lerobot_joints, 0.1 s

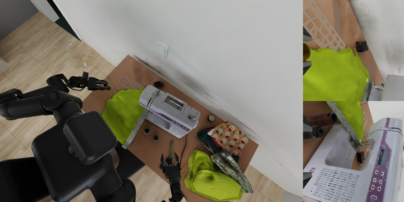R joints 58 -46 -33 -134 -32 8 48, 264 -246 203, 42 79 -45, 88 -47 0, 59. L joints 76 29 37 -119 32 -14 -37, 178 386 133, 76 -45 -47, -50 -86 1, 30. Camera 216 -133 1080, 17 23 -96, 82 -57 0
{"right_j1.pos": 57.6, "right_j2.pos": -45.8, "right_j3.pos": -32.9, "right_j4.pos": -133.8, "right_j5.pos": -31.5, "right_j6.pos": 7.7, "right_j7.pos": 48.0, "right_grip.pos": 56, "left_j1.pos": 75.9, "left_j2.pos": 29.0, "left_j3.pos": 36.6, "left_j4.pos": -119.3, "left_j5.pos": 32.2, "left_j6.pos": -14.1, "left_j7.pos": -36.8, "left_grip.pos": 28}

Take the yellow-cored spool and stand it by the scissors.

{"right_j1.pos": 57.6, "right_j2.pos": -45.8, "right_j3.pos": -32.9, "right_j4.pos": -133.8, "right_j5.pos": -31.5, "right_j6.pos": 7.7, "right_j7.pos": 48.0, "right_grip.pos": 56, "left_j1.pos": 78.5, "left_j2.pos": 29.1, "left_j3.pos": 37.0, "left_j4.pos": -125.5, "left_j5.pos": 31.1, "left_j6.pos": -14.9, "left_j7.pos": -38.1, "left_grip.pos": 13}
